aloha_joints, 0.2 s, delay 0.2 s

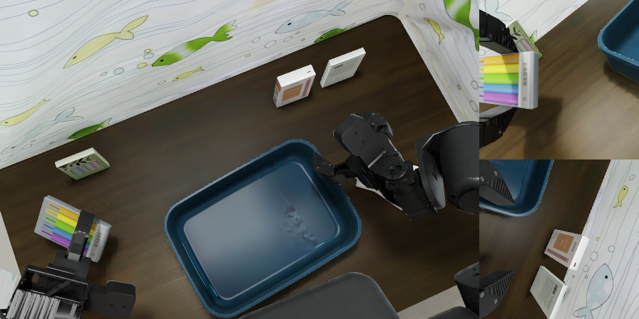R joints -20 -89 47 -149 -94 27 -51, 353 -241 101, 61 8 -79, 36 -92 18, 98. L joints -62 98 -93 -149 -41 25 -45, 359 279 98, 60 -10 -79, -57 64 -52, 80. Camera 161 37 1032, 23 -9 -97, -37 -93 0
[-1.083, 1.707, -1.620, -2.604, -0.714, 0.443, -0.780, 0.74, -0.342, -1.555, 0.824, -2.602, -1.635, 0.474, -0.892, 0.91]

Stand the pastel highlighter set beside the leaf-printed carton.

[-1.073, 1.652, -1.665, -2.665, -0.651, 0.701, -0.715, 0.64, -0.312, -1.829, 0.880, -2.673, -1.598, 0.384, -0.697, 0.91]
